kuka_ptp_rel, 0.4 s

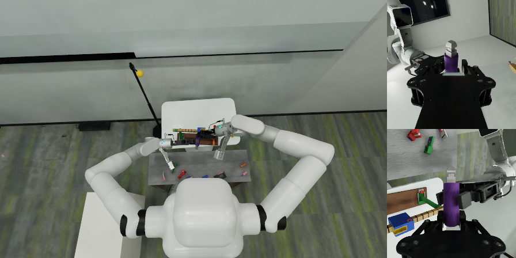R joints 104 46 -116 -105 -11 -27 24, 401 -16 367, 9 67 -73, 2 74 68, 22. L joints -62 46 101 -80 62 -27 56, 377 6 353, 1 -100 8, 23 -7 -97, 36. Camera 37 14 1368, 38 0 -93, -4 -100 -2

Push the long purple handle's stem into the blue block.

R: PTP_REL {A1 -0.01, A2 0.00, A3 0.00, A4 0.04, A5 -0.05, A6 -0.04, A7 0.01}
R: GRIP(0.0)
L: PTP_REL {A1 0.01, A2 -0.14, A3 -0.03, A4 0.10, A5 0.04, A6 0.08, A7 0.04}
L: GRIP(0.0)
